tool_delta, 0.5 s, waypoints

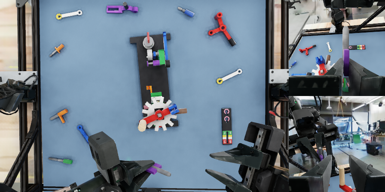R 113 323 -127, -94 -16 29, 29 3 96, 23. L -4 350 -143, 81 53 26, 16 22 -96, 6. Camera 697, -3 100 -2, 100 3 0

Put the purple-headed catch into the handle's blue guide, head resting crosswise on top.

R468556455514483473501 L500500500500500500494
